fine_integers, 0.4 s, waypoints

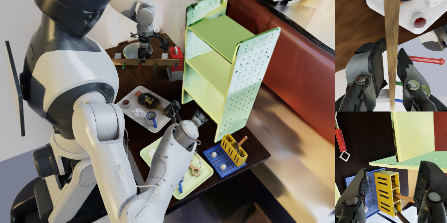R 386 -200 230, 63 52 -57, 70 -8 71, 55. L 346 242 252, -13 0 -99, -52 -85 6, 10. Camera -40 -735 1077, 31 57 -76, 88 -47 0
38618,-20000,23000,17231,20160,13651,5462,34632,24248,25197,29902,-8380,-1931,1023

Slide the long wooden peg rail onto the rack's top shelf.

34982,-5186,22782,11493,21133,16879,5552,34577,24242,25162,29870,-8396,-1951,0
